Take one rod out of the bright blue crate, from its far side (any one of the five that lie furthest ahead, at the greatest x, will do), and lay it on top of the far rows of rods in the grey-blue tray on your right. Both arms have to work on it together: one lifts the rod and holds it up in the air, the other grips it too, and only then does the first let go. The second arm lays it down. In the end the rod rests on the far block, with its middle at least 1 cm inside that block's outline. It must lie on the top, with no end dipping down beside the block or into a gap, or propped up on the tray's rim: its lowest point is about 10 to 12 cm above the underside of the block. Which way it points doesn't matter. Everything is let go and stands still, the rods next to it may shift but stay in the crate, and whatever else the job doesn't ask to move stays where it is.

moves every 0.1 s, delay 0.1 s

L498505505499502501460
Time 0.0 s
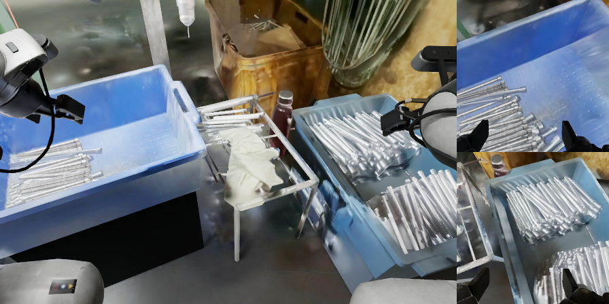C549 R592609358501588547600501497089e576560208 L411607364501587549600500497089e429560213

L496511509499505502460
L492519516498510503460
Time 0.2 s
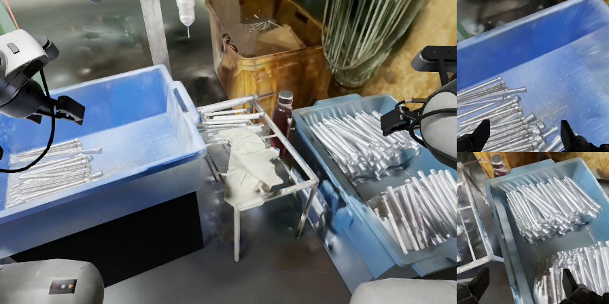C549 R592609358501588547600501497089e576560208 L410608364501588548600502495082e428559214

L491523519497515504460
L491524520496516505460
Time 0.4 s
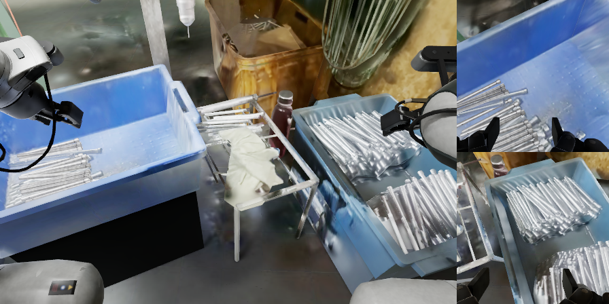C549 R592609358501588547600501497089e576560208 L409612368503589546599504485063e426554219

L492523520496516505467
L492523519496517506477
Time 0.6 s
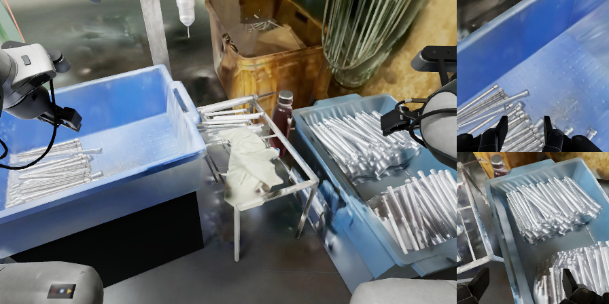C549 R592609358501588547600501497089e576560208 L407619373505591542595508470039e420547227

L492525518496517505486
L493526518495516505495
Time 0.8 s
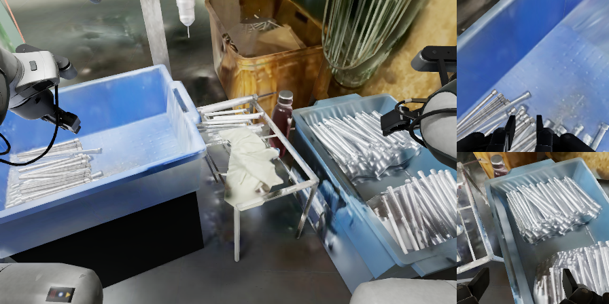C549 R592609358501588547600501497089e576560208 L405624376507592538590511458025e417543234

L493526517496517505500
L494525516496517506500
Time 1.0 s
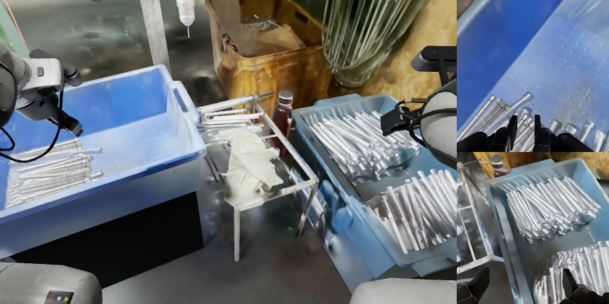C549 R592609358501588547600501497089e576560208 L404629379507594535585512449025e415540240

L495526514496517506500
L496522511496516506500
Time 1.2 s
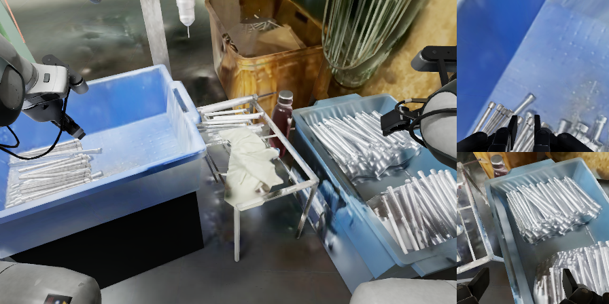C549 R592609358501588547600501497089e576560208 L403634381507595531577514438025e413537248

L496518510496516505500
L497513506496517505500
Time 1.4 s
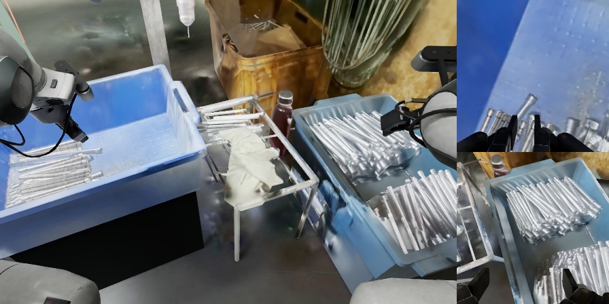C549 R592609358501588547600501497089e576560208 L402639384507596527568515428025e412535255

L498511505495517505500
L499509504495516506500
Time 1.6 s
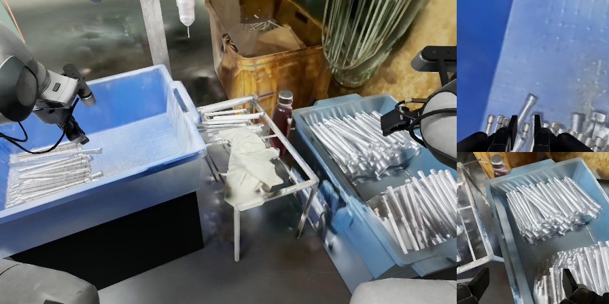C549 R592609358501588547600501497089e576560208 L402642385506597522554515417025e411533260

L498509505496516506500
L498510504496517505500
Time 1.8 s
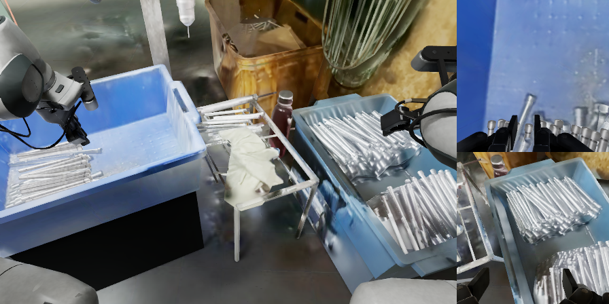C549 R592609358501588547600501497089e576560208 L402644386505598519546515412025e411533263

L498511503496517505500
L498509503496515505500
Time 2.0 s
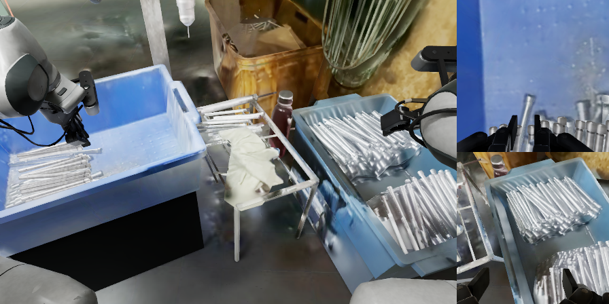C549 R592609358501588547600501497089e576560208 L401647386503599515530513406025e411532268

L499507503497512504500
L498506502497509503500
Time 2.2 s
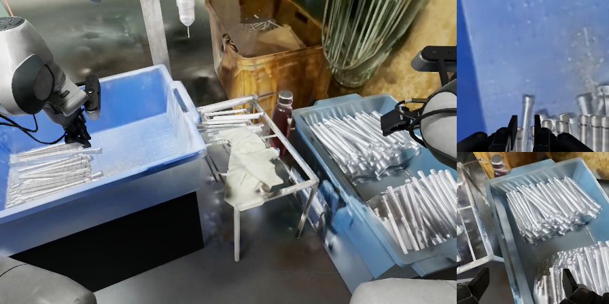C549 R592609358501588547600501497089e576560208 L401648387501599513523512403025e412532270

L499506502498506503500
L500506502498504502500
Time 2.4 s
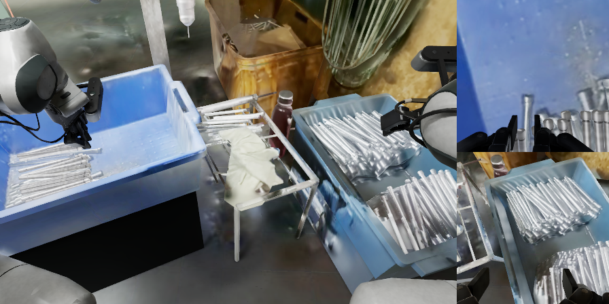C549 R592609358501588547600501497089e576560208 L401649387500599511517511402025e412532272

L500507503499504501500
L499504502
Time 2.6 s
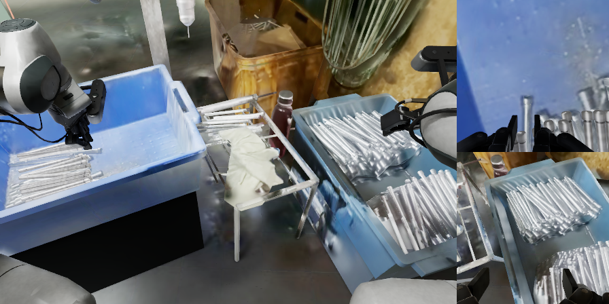C549 R592609358501588547600501497089e576560208 L401651388499600510512510401025e412532274

hold
hold
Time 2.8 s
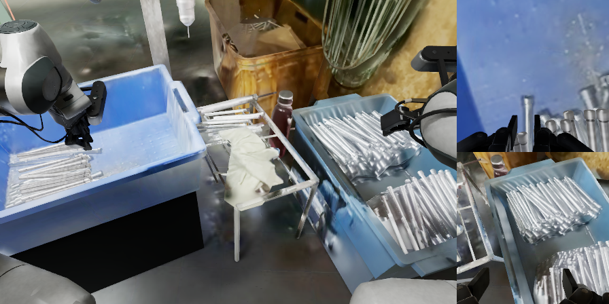C549 R592609358501588547600501497089e576560208 L401651388499600510512510401025e412532275

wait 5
L500504501
L500509502
L500512502
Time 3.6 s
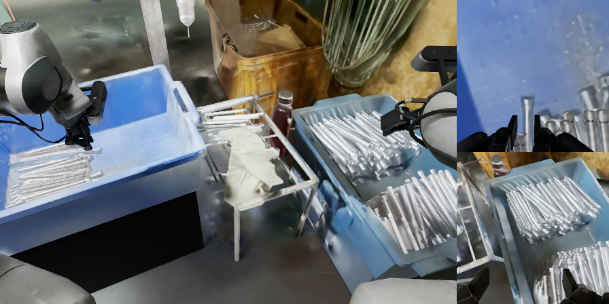C549 R592609358501588547600501497089e576560208 L401652388499600510512510401025e413532275

L500510502
L500507502
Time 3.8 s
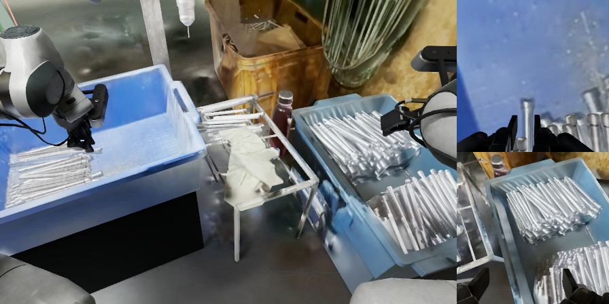C549 R592609358501588547600501497089e576560208 L401654388499600510512510401025e413532277

L499507501
L500509501
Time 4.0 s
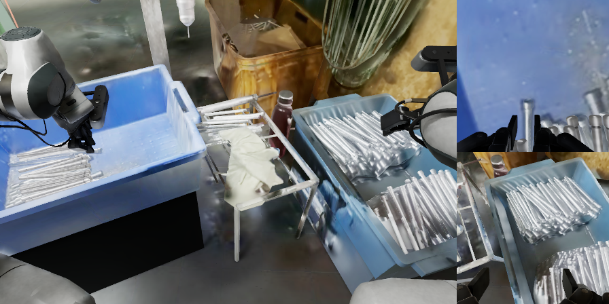C549 R592609358501588547600501497089e576560208 L401655388499600510512510401025e413532278

L500508502
L500505501
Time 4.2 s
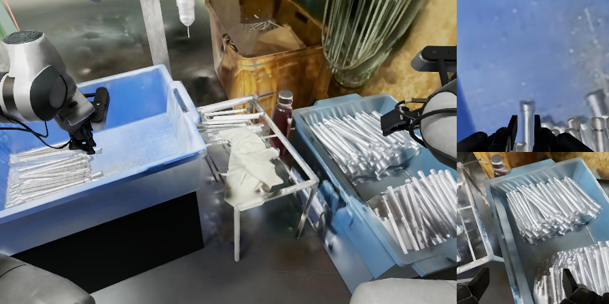C549 R592609358501588547600501497089e576560208 L401657389499600510512510401025e414532279

L500503501
hold
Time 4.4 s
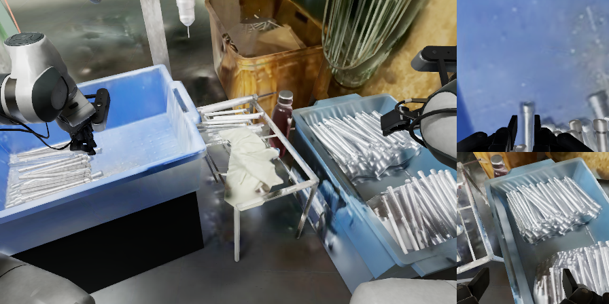C549 R592609358501588547600501497089e576560208 L401657389499600510512510401025e414532280

hold
hold
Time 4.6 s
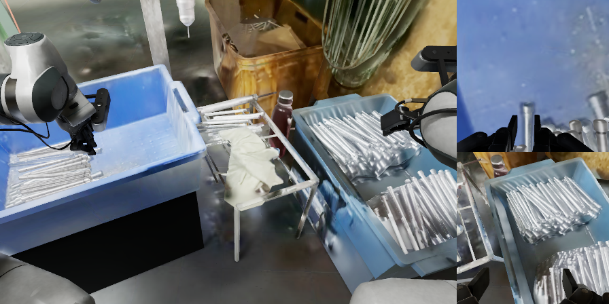C549 R592609358501588547600501497089e576560208 L401658389499600510512510401025e414532280

hold
R500500500500500500460 L500501500500500501476
R500500500500500500460 L500500500500500501476
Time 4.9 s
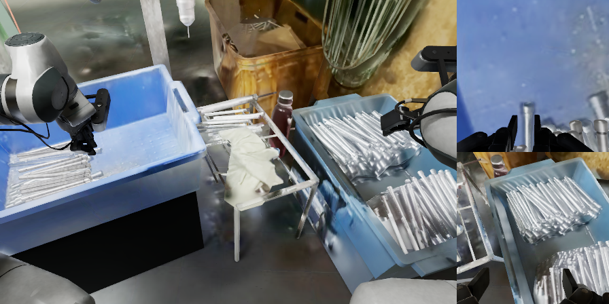C549 R592609358501588547600501497086e576560208 L401658389499600510512510401022e414532280

R500500500500500500460 L500500500500500500478
R500500500500500500469 L499500500500500500488
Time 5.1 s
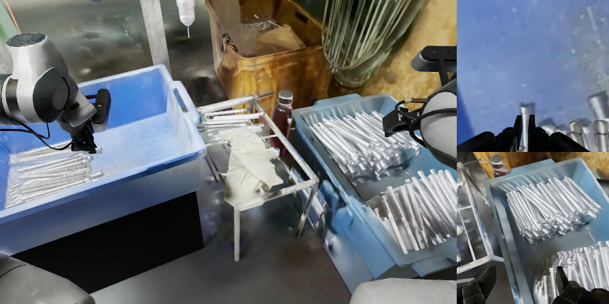C549 R592609358501588547600501497071e576560208 L401658389499600510512510401011e414532280

R500500500500500500479 L499500500500500500491
R500500500500500500489 L499500500500500500491
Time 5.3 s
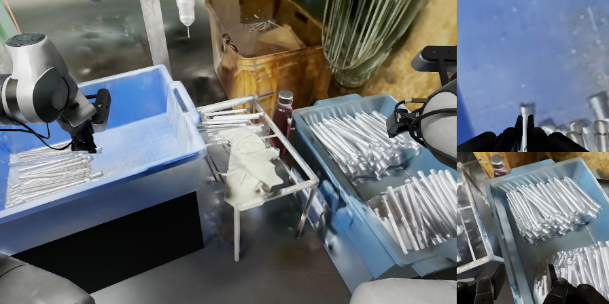C549 R592609358501588547600501497051e576560208 L401658389499600510512510401010e414532280

L505494499500500500491
L510489499
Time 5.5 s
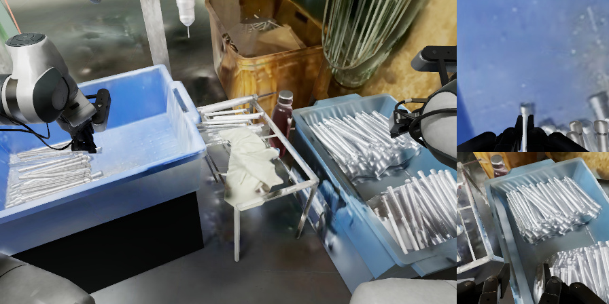C549 R592609358501588547600501497045e576560208 L401658389499600510512510401010e414532279

L516480496
L517476493
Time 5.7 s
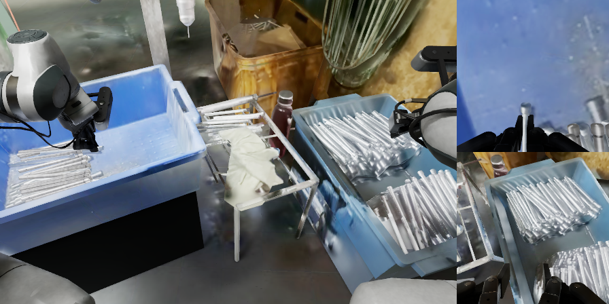C549 R592609358501588547600501497045e576560208 L404655389499599510512510401009e414532278

L517473489
L517472488
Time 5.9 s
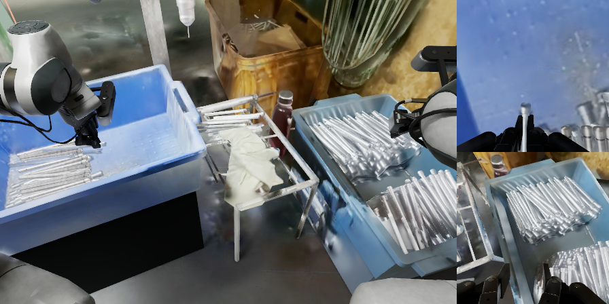C549 R592609358501588547600501497045e576560208 L408648387499599510512510401009e412532271

L517472487
L517473486
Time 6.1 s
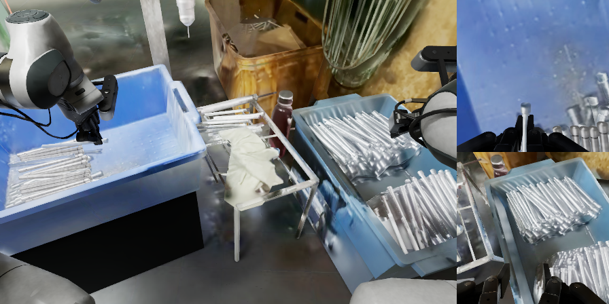C549 R592609358501588547600501497045e576560208 L411644385499599510512510401009e412532267

R492498498500500501500 L517474485500496501491
R484495496499500502500 L518474485500493501491
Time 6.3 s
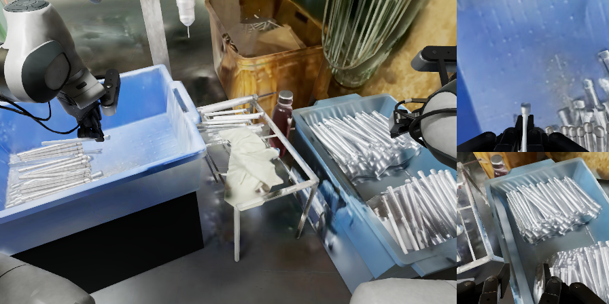C549 R592609358501588547600501497045e576561208 L415638382499599510513510401009e411533262

R473492492498499504500 L519474486499490501491
R469490491497499506500 L520475486498486500491
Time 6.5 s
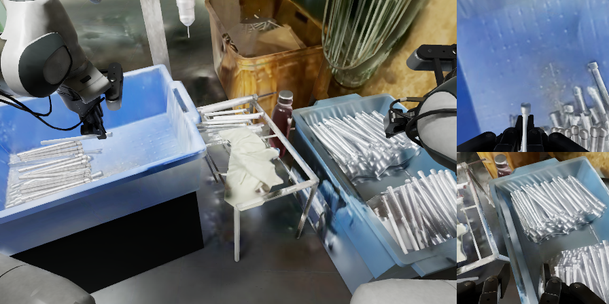C549 R586607356498589546600503498045e578562207 L420632379498599510521510403009e411534257

R466490491496499507500 L522476487498485499491
R467491492496499507500 L523477486498485499491
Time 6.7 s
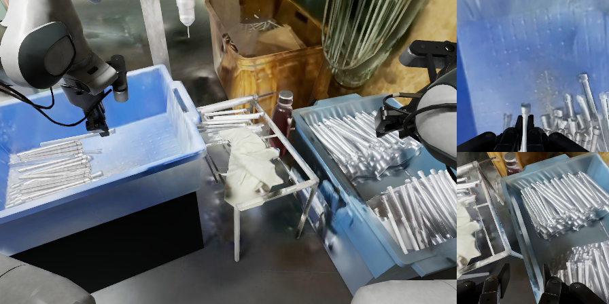C549 R579605354493590543600509498045e580562207 L425627376497600508532509406009e411535254

R466491493497499507500 L524478486497485499491
R467492494497499506500 L525478487497486499491
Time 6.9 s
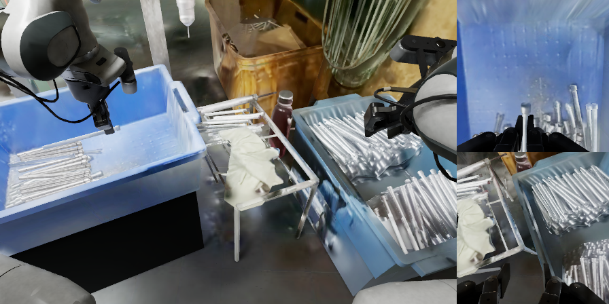C549 R574604353489590541599513499045e581562207 L428623374498600507540507409009e412535253

R466493494496499506500 L527479488497486499491
R466493494496499507500 L527481488496485498491
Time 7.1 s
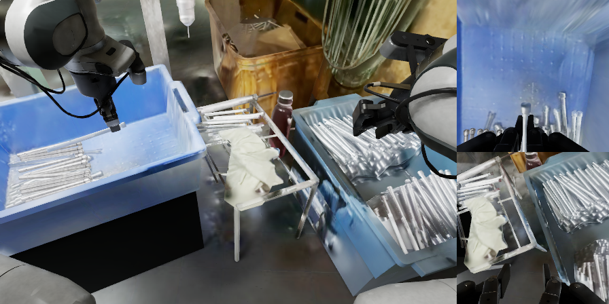C549 R566602352485591539599517499045e583562207 L434619372498600504550505413009e413535252

R466493496496498507500 L528482488496486497491
R466494495497499507500 L529484490496486497491
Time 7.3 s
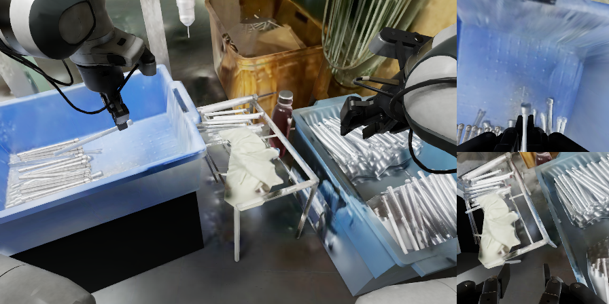C549 R559601350480591536598522500045e585561208 L440615370499600502559502419009e414535252

R465494496497499507500 L531486491495486497491
R465495496497499506500 L532487491495486496491
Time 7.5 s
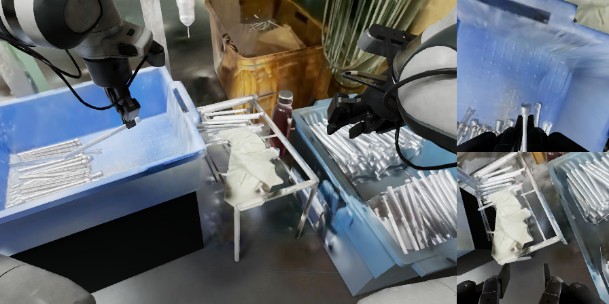C549 R552600349475590534596527500045e587560209 L446612368502600499567498426009e415535252

R465496497496499506500 L532487493495486495491
R465496498496499507500 L533488492495487495491
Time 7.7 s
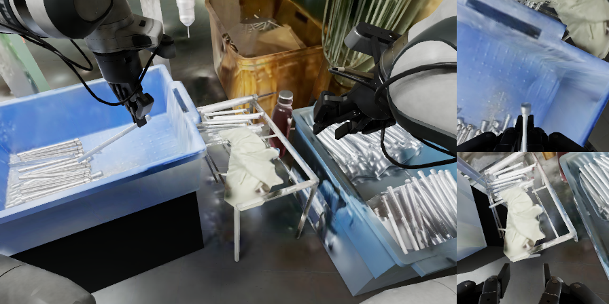C549 R545599348470590532595531500045e588559211 L453610366505600496575493434009e416534254

R465496498496499507500 L534490493495487495491
R465497499497499507500 L535492494496487494491
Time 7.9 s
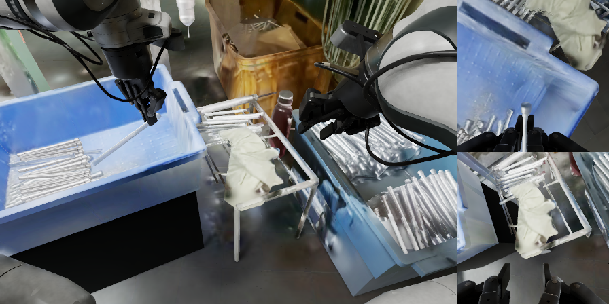C549 R536598347464589528593537500045e590556213 L461607365511599493582487444009e417534255

R464499499497499507500 L534493494496487493491
R465500500497499507500 L534493495496487493491
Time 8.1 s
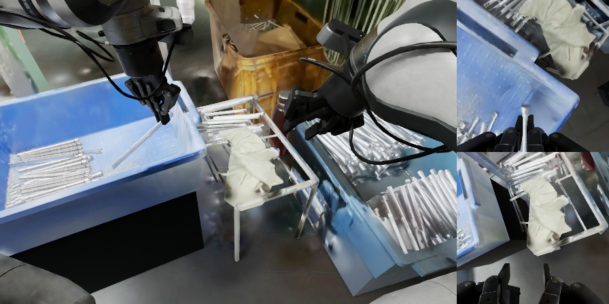C549 R530598347461588526591541500045e591555215 L467606364515598492585483451009e418534256

R465500500496499507500 L535494496496488493491
R465500501496499507500 L536495497496488493491
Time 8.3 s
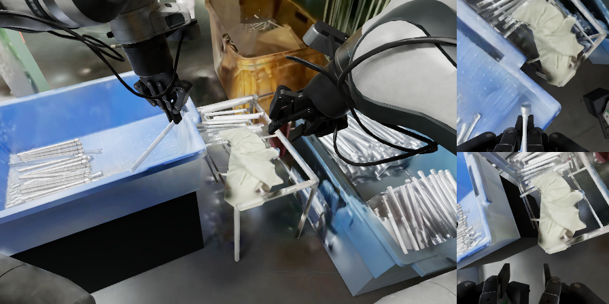C549 R523598346456587523589545500045e592553218 L474605363521597491588477460009e418533257

R468502501497499507500 L532496497497488492491
R471503501497499506500 L528496498497488491491
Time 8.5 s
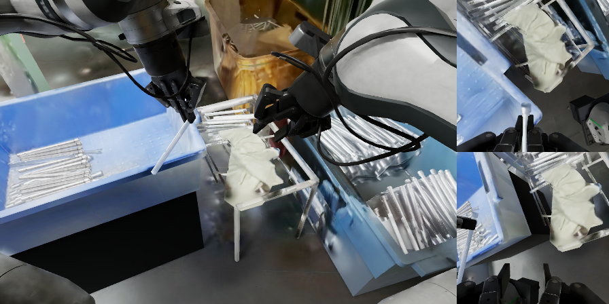C549 R516598346451585520587550499045e592550221 L481604363528596490590471468009e419533258

R479504501497499507500 L521498498498488491491
R483503501497499507500 L517498497498488491491
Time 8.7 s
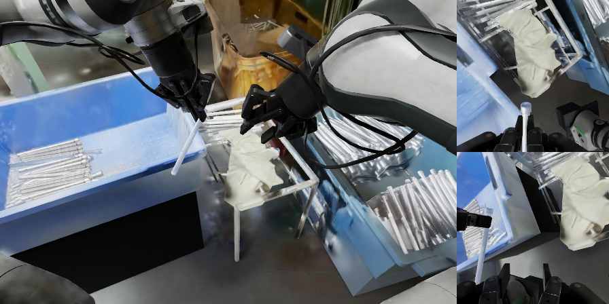C549 R510599346447583518584554499045e593549224 L486603363535593491591464477009e419533257

R487503501497499506500 L514498496498488490491
R488503500498499505500 L513498497499489490491
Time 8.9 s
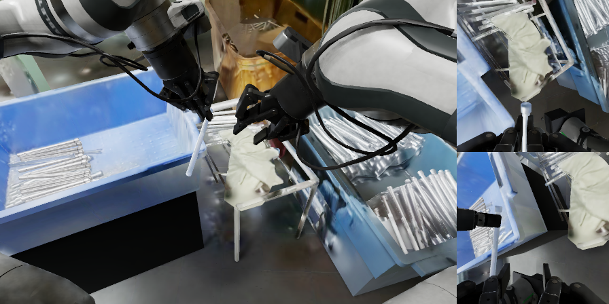C549 R507599346443581516582558498045e594547226 L490603362542591493590458486009e418534255

R489503502499499503500 L512499498500491492491
R489504502 L513499497500493494491
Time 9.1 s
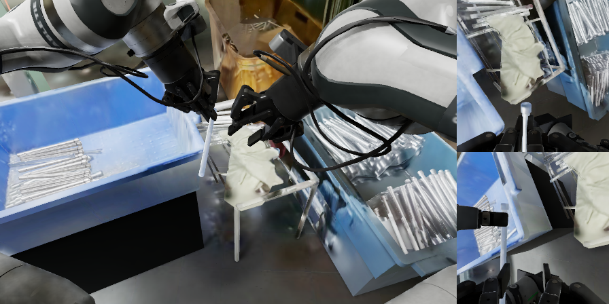C549 R505600346441579514580560498045e594546227 L492603362548588496587452493009e417535253

R492502501 L509499498499497497491
R493502501 L507499499
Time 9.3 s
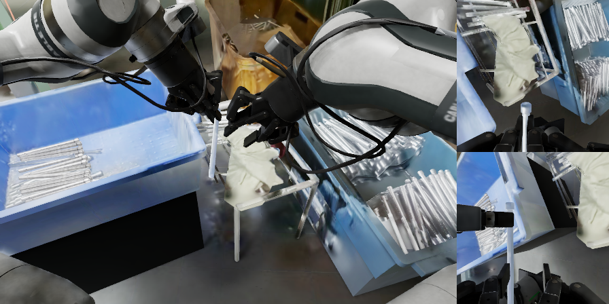C549 R503601346441579514580560498045e594545229 L494603362551586498586449497009e417535252

R494502501 L507498499
R492503501 L509498498500499499491
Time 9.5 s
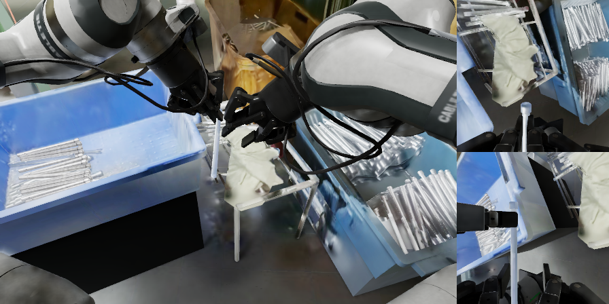C549 R502601346441579514580560498045e594545229 L495603362552586498586448497009e417535252

R492504501 L509498498
R493503501 L508499499
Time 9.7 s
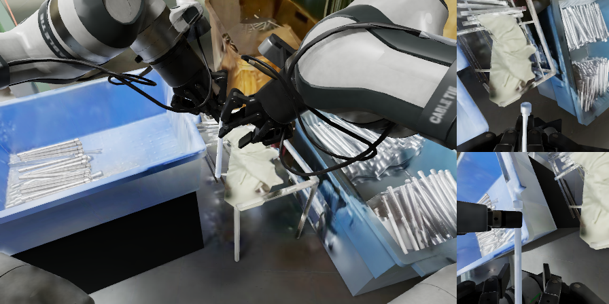C549 R500602346441579514580560498045e594545230 L497602362552585499585448497009e417535252

R493504501 L508498498
R495503501 L507498499
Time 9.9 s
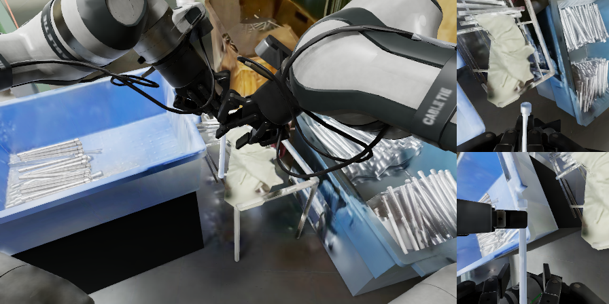C549 R499603346441579514580560498045e593544231 L499602362552585499585448497009e417535252

R497501501 L504499499
L502499499
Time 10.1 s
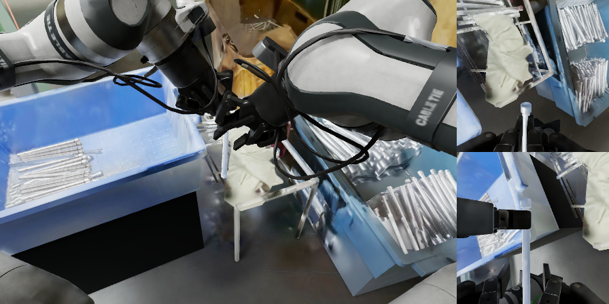C549 R498603346441579514580560498045e593544231 L499602362552585499585448497009e417535252

hold
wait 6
R500500500500500500460
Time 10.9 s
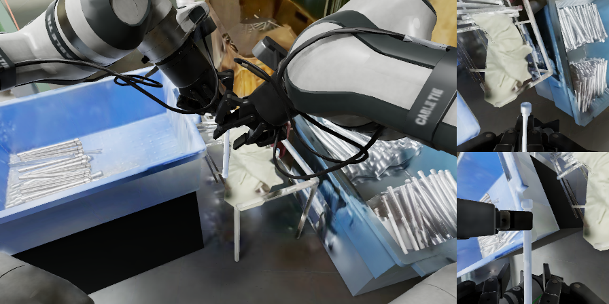C549 R498603346440579514580560498045e593544231 L500602362552585499585448498009e417535253

R500500500500500500460
R500500500500500500460
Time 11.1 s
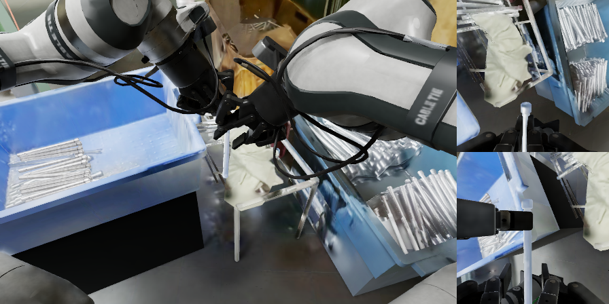C549 R498603346440579514580560498036e593544231 L500602362552585499585448498009e417535252

R500500500500500500469
R500500500500500500479
